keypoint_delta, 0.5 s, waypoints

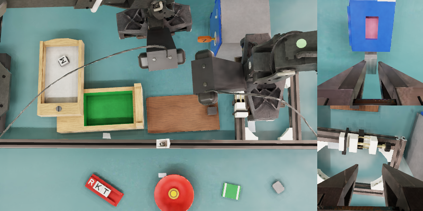R 171 663 155, -1 100 1, -5 -1 100, 28. L -17 742 294, -2 100 0, -99 -2 -12, 13. Camera 804, -1 98 18, 100 1 0

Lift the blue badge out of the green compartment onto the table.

R500500500500500495500500504 L510522514514500504488500496
